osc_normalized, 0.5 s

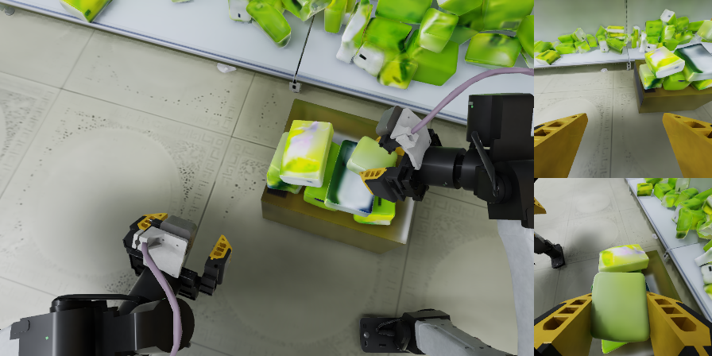R 284 -177 337, 34 70 -63, 89 -46 -4, 52. L 168 113 317, 84 -30 -45, -34 -94 -1, 93. Camera 64 -10 891, 32 1 -95, 1 -100 0

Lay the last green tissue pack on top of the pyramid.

[0.003, 0.017, -0.008, 0.002, -0.007, 0.008, 0.75, 0.000, 0.002, 0.003, -0.002, -0.002, 0.006, -1.00]
